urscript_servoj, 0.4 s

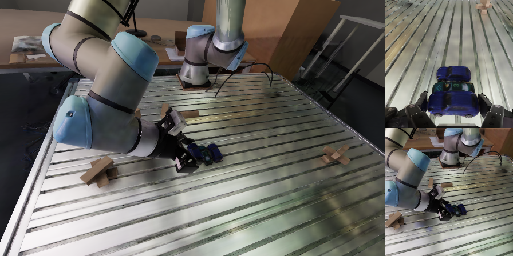R joints 41 -58 103 -91 -65 25, 450 -140 36, -8 76 -64, 99 10 -1, 73. Camera 688 -270 415, -64 29 -72, 29 95 12
servoj([0.7147, -1.0205, 1.8010, -1.5820, -1.1293, 0.4418])
rq_move(42)

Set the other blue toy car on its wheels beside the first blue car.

servoj([0.7158, -0.9838, 1.8108, -1.6271, -1.1303, 0.4397])
rq_move(158)
